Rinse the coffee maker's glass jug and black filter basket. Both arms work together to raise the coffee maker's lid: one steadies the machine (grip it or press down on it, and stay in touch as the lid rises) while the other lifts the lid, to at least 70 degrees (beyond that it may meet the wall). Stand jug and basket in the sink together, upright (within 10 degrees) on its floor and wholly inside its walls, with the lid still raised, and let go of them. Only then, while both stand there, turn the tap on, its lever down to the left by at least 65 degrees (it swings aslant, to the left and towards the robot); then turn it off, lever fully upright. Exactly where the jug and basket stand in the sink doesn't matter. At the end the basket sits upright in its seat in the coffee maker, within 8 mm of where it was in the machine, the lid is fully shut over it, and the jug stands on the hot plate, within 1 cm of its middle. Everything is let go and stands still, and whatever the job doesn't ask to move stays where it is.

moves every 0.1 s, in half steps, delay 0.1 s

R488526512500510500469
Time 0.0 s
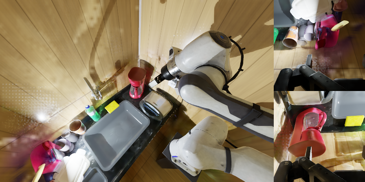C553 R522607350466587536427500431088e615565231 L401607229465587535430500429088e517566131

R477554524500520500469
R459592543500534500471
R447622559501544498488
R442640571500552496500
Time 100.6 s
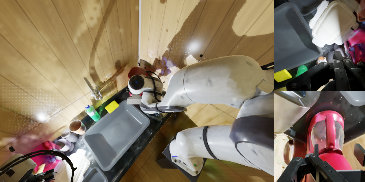C553 R496657372500585552400500499065e562539269 L410631246493598519406500465000e493546145

R497504501
R497504501
R497504501
R497504501
R497504501
R497504501
R497504501
R497504501
R497504501
R497504501
R497504501
R497504501
R497504501 L500500500500500500540
R497504501 L500500500500500500540
R497502501 L500500500500500500540
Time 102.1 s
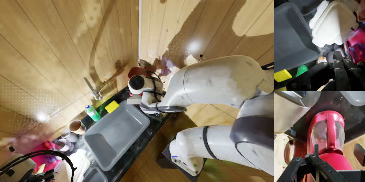C553 R496657372500586552400500499065e562539269 L410631246493598519406500465018e493546145

L500500500500500500540
L500500500500500500540
R496498502 L500500500500500500540
R496498502 L500500500500500500539
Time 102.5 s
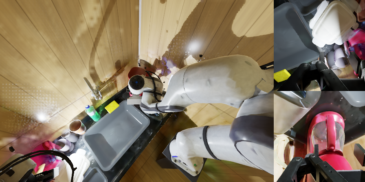C553 R496657372500586551400500499065e562539269 L410631246493598519406500465067e493546145

R496498502 L500500500500500500527
R496498502 L500500500500500500514
R496498502
R496498502
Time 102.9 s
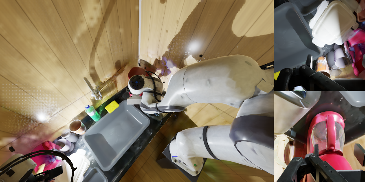C553 R496657372500586551400500499065e562539269 L410631246493598519406500465088e493546145

hold
hold
hold
hold
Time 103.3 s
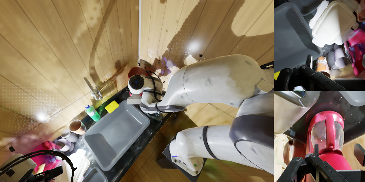C553 R496657372499586551400500499065e562539269 L410631246493598519406500465088e493546145

hold
hold
hold
hold
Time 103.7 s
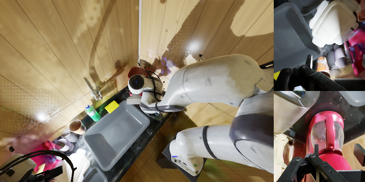C553 R496657372499586551400500499065e562539270 L410631246493598519406500465088e493546145

hold
hold
hold
hold
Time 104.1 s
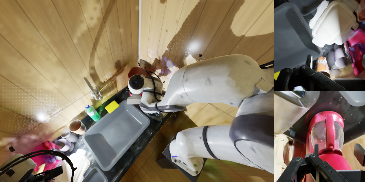C553 R496657372499586551400500499065e562539270 L410631246493598519406500465088e493546145

hold
hold
hold
hold
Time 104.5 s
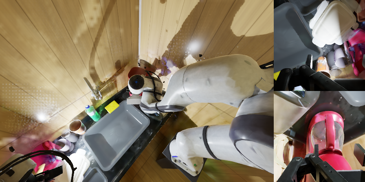C553 R496657372499586551400500499065e562539270 L410631246493598519406500465088e493546145

done
